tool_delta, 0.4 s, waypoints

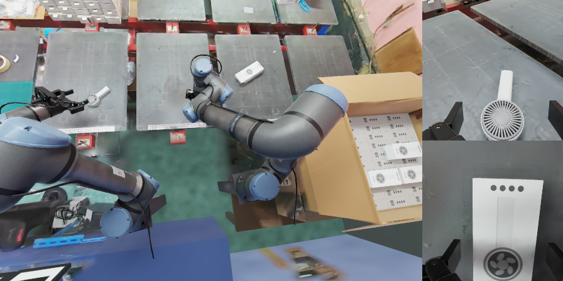R 35 937 455, -1 100 -1, 100 1 -6, 88. L -559 886 430, 45 55 70, 84 0 -54, 88. Camera 986, 11 97 24, 99 -11 0

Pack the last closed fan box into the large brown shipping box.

R500501530500500500500 L500500500
